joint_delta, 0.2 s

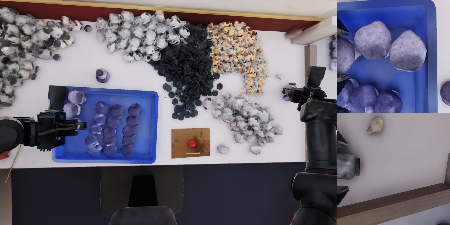R joints -25 -49 26 -43 -33 42 9, 404 -671 29, 32 -31 -89, -13 -95 29, 58. L joints -29 65 -67 -112 125 41 61, 260 255 80, 0 0 -100, -5 -100 0, 58. Camera 322 -5 854, -2 -12 -99, 0 -99 12

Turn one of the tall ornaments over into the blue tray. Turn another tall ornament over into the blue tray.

R476516512544517480514499 L504494497509489498493489
